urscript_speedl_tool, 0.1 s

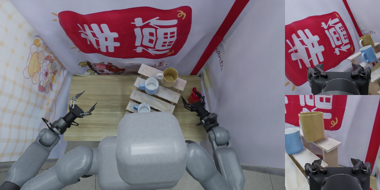R 278 1062 334, -36 39 84, 92 2 39, 89. L -276 950 282, 66 -1 75, 68 42 -60, 88. Camera 1331, 0 96 30, 100 0 0

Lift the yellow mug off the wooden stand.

speedl(in_tool([0.195, -0.138, 0.009, 0.37, 0.93, -0.05]), a=5) # right
rq_move(0) # right
speedl(in_tool([0.000, 0.000, 0.000, 0.00, 0.00, 0.00]), a=5) # left
rq_move(0) # left
